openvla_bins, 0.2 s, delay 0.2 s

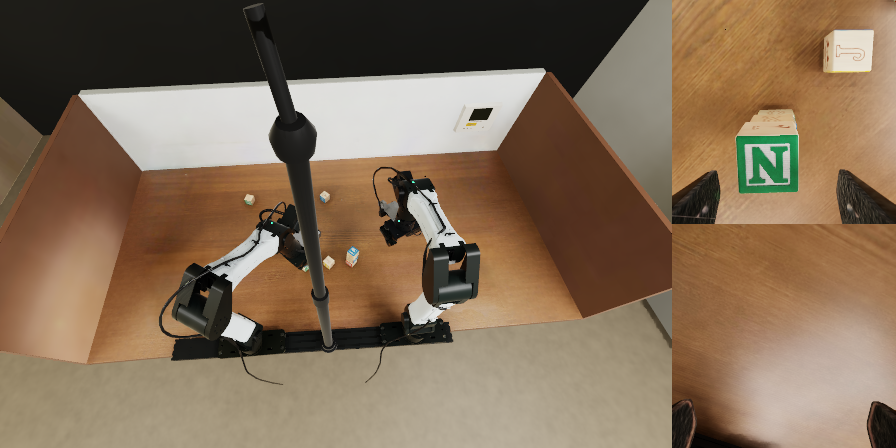R 202 44 949, 1 53 85, 87 -42 25, 79. L -115 107 976, 19 35 92, 76 55 -36, 61. Camera 995, 0 -52 -86

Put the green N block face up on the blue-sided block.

128 128 128 128 128 128 203 86 125 128 128 114 105 184
